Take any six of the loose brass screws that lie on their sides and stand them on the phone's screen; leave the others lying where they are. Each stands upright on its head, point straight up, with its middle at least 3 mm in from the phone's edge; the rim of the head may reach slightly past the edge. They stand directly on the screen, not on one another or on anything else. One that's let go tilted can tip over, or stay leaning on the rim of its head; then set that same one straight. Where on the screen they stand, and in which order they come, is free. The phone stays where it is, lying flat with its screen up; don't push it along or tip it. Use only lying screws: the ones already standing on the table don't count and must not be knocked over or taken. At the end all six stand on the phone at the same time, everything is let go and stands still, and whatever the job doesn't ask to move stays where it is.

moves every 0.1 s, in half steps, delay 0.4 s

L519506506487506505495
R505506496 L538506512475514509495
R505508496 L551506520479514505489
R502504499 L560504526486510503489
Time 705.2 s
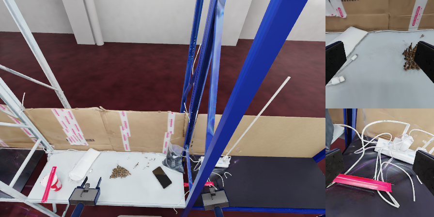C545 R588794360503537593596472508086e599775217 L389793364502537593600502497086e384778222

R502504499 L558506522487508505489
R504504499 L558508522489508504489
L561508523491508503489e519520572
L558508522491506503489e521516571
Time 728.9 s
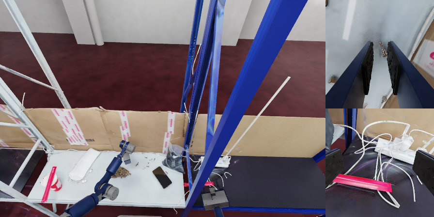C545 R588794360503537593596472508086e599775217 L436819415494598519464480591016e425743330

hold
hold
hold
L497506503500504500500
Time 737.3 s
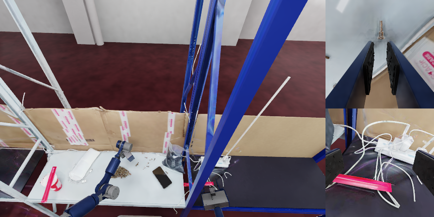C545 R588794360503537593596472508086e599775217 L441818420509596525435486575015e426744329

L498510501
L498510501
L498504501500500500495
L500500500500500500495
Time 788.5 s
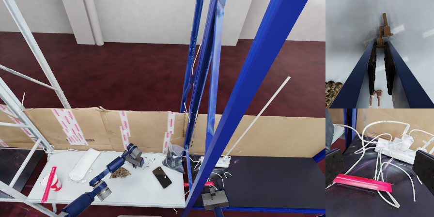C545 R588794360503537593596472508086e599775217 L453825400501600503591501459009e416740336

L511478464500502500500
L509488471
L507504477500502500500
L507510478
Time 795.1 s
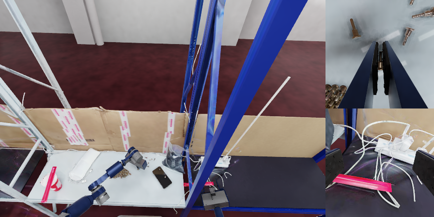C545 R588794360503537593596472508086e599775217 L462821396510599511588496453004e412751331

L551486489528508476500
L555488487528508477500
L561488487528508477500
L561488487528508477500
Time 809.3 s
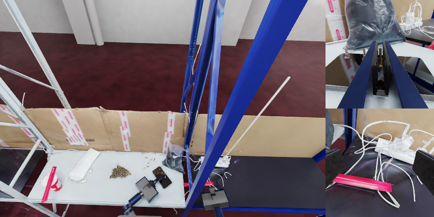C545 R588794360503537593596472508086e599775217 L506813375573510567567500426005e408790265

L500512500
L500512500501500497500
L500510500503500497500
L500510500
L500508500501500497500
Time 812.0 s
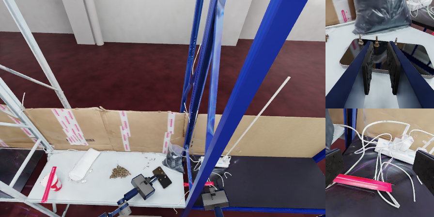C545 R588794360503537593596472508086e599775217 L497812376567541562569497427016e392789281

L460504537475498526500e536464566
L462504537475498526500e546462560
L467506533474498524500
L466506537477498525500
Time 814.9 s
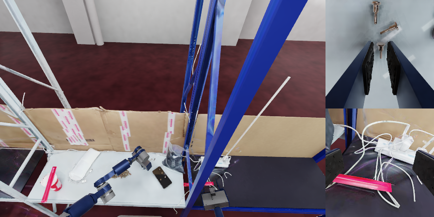C545 R588794360503537593596472508086e599775217 L471822397506600508576500435016e424740334

L500510500
L500510500
L500508500
hold
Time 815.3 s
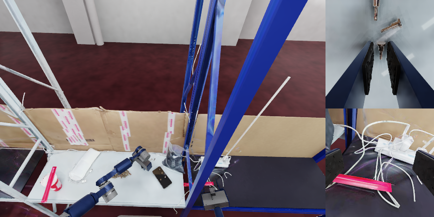C545 R588794360503537593596472508086e599775217 L471824397505600506577500437016e427736334

hold
hold
hold
L500500500500500500495
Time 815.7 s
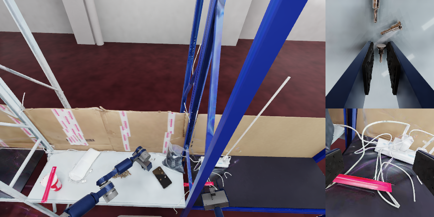C545 R588794360503537593596472508086e599775217 L472824397505600506577500437016e428735334

L500500500500500500495
L500500500500500500493
L500500500500500500494
L500500500500500500495
L500500500500500500495
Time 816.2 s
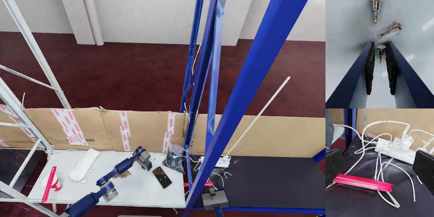C545 R588794360503537593596472508086e599775217 L472824397505600506577500437012e428735334

L500500500500500500495
L500500500500500500505
hold
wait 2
L500488500
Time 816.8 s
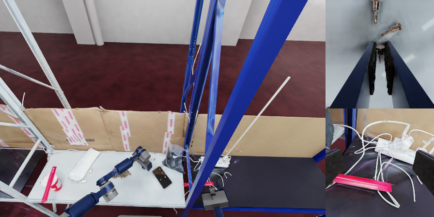C545 R588794360503537593596472508086e599775217 L472824397505600506577500437009e428735334

L500474500
L499482498500484500500
L499490498498468501500
L500494494498466501500
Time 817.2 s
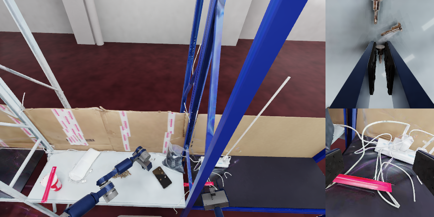C545 R588794360503537593596472508086e599775217 L472824397506600506577500436009e428735334

L497494492499466503500
L496498489498466501500
L497494491500466500500
L495496487498466501500
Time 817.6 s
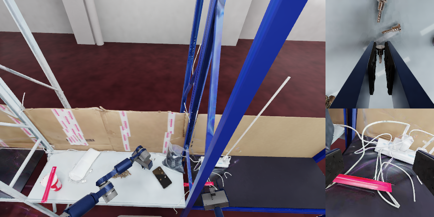C545 R588794360503537593596472508086e599775217 L472822396504600506586499449009e427736334

L497498484498466501500
L497498484501466502500
L497498486500466500500
L495500485500466500500
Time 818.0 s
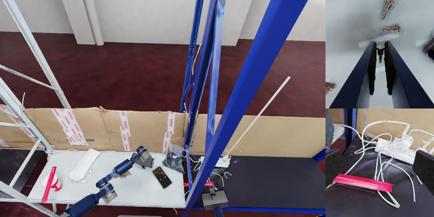C545 R588794360503537593596472508086e599775217 L472819395502600507597500474009e426739333

L495500485501466502500
L497504484500466500500
L497504486500466500500
L497504486500466500500
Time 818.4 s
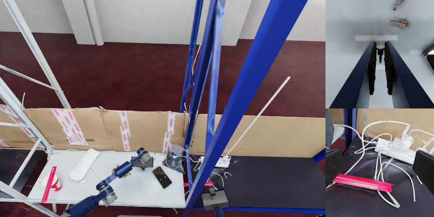C545 R588794360503537593596472508086e599775217 L471819392500600507600500501009e426743331

L497504486500466500500
L498508488501464502500
L499508492501466502500e518510485
L500510494502466499500
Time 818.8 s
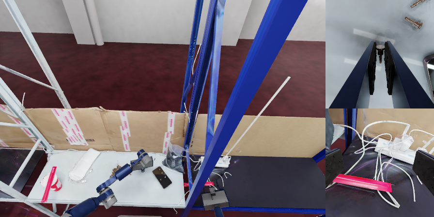C545 R588794360503537593596472508086e599775217 L470819389497600507596501528009e426747329

L499512496503466501500
L499508498500482500500
L502506499
L500510500
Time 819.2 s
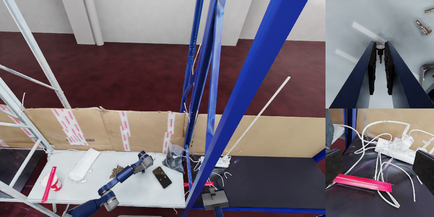C545 R588794360503537593596472508086e599775217 L469820387495600507585500552009e428749326

L500510500
L500510500
L500508500
hold
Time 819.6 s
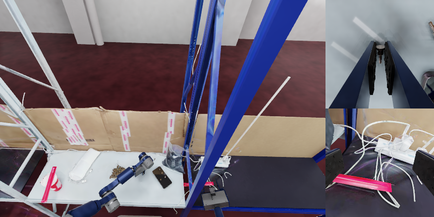C545 R588794360503537593596472508086e599775217 L469823386494600506578501562009e430750325

hold
hold
hold
L500498500500500500514
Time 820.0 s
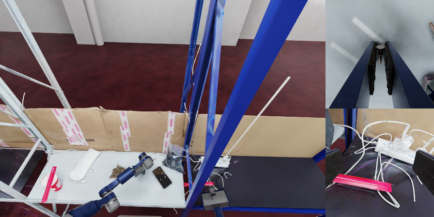C545 R588794360503537593596472508086e599775217 L469824386494600507578500562009e430750325

L500494500500500500509
L500484500
L500474500
L509468490489500491500
L516466480476500481500
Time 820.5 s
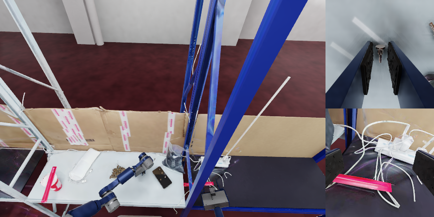C545 R588794360503537593596472508086e599775217 L469824386494600507578500562018e430750325

L511478488485544488500
L502492499498590494500
L500498500502598495500
L498500501503598497500
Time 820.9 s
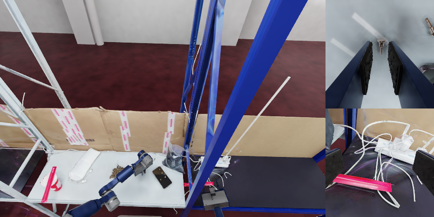C545 R588794360503537593596472508086e599775217 L471819384499600500578500562018e429748326

L498502501503598497500
L500500500503598497500
L497500499503598497500
L500500500502598495500
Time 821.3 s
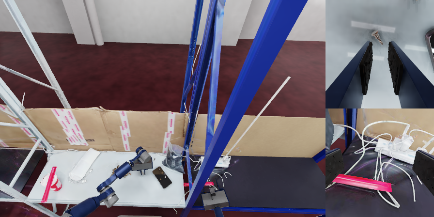C545 R588794360503537593596472508086e599775217 L471817383502600495600498503018e427745330

L500500500502598495500
L498498501503598497500
L498500501503598497500e499494503
L500500500503598497500e501496502
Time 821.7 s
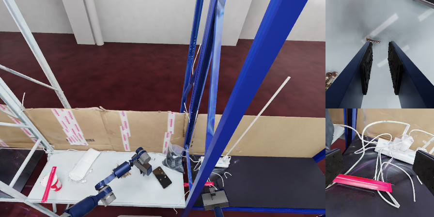C545 R588794360503537593596472508086e599775217 L471818383502600495572495431018e424744332

L500500500503598497500
L500498500503598497500
L500498500503600497500
L500500500502598495500
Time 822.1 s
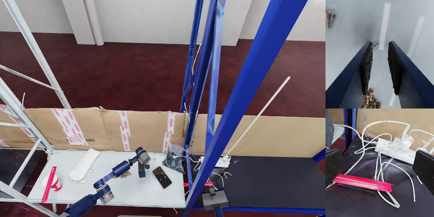C545 R588794360503537593596472508086e599775217 L471818383502600496502496400018e422743333

L498504501501552497500
L498510501500508500500e511506494
L500510500e514508491
L503508501
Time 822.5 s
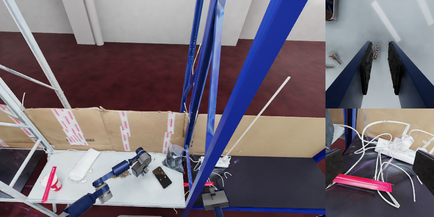C545 R588794360503537593596472508086e599775217 L471818383502600496431498428018e420742334

L502510499
L500506500
hold
hold
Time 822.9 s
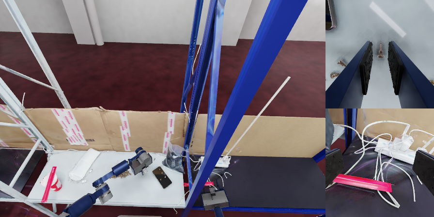C545 R588794360503537593596472508086e599775217 L471818384503600497422500438018e420742334

hold
hold
L500508500
L499516498
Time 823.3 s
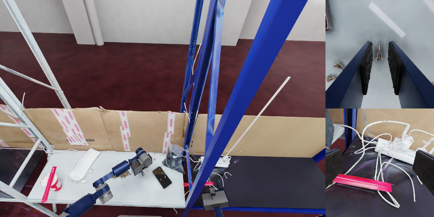C545 R588794360503537593596472508086e599775217 L471819384502600496422500438018e421742334

L501516497
L502512499
L500508500
L500508500
L500508500
L500510500
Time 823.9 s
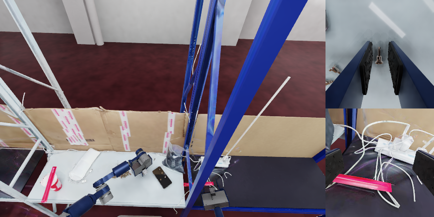C545 R588794360503537593596472508086e599775217 L471822384503600496422500438018e421743333

L500508500
hold
hold
hold
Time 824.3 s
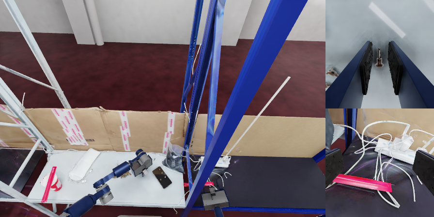C545 R588794360503537593596472508086e599775217 L471824384503600496422500438018e421743333

hold
L500500500498500501495
L500500500498500501495
L500500500500500500492
L500500500500500500493
L500500500500500500495
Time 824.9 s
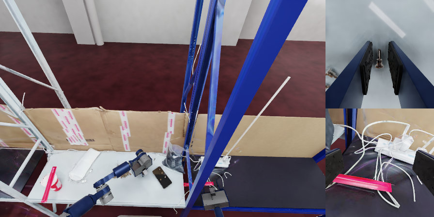C545 R588794360503537593596472508086e599775217 L471825384502600496422500438017e422743333

L500500500500500500495
hold
hold
hold
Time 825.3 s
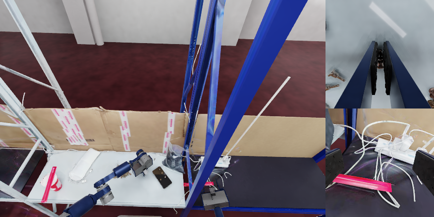C545 R588794360503537593596472508086e599775217 L472825384503600497421500438005e422743333

L500500500500500500505
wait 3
L502484499506488492500
L504468501514474485500
L502476499515472482500
L506484500514474480500
L511488500512472479500
L512490498511472477500
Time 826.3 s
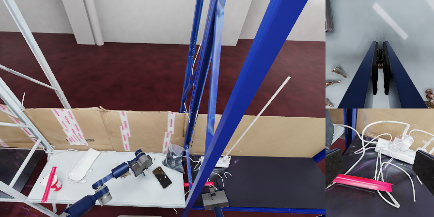C545 R588794360503537593596472508086e599775217 L473822384508600500426506432004e418747332

L515490499511474477500
L519490500509474478500
L518492498509474476500e492548452
L520490497508474474500e494548447
